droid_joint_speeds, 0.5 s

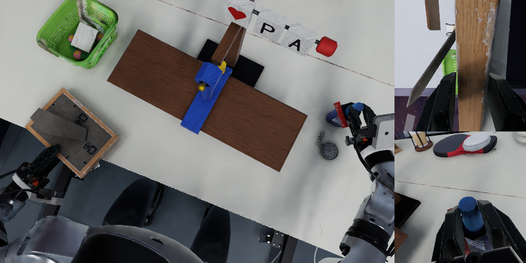R joints -52 -67 46 43 65 -2 39, 419 -261 128, 82 47 -34, 50 -87 1, 20. L joints 32 39 24 27 92 -50 73, 127 295 13, 95 -32 -1, -1 0 -100, 27. Camera 133 -37 833, 18 7 -98, 37 -93 0

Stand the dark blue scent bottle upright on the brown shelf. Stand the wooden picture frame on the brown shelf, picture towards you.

[-0.34, -0.29, -0.02, -0.18, -0.01, 0.37, 0.32, 1.00, 0.48, -0.01, 0.43, -0.84, -0.97, -0.30, -0.91, 1.00]
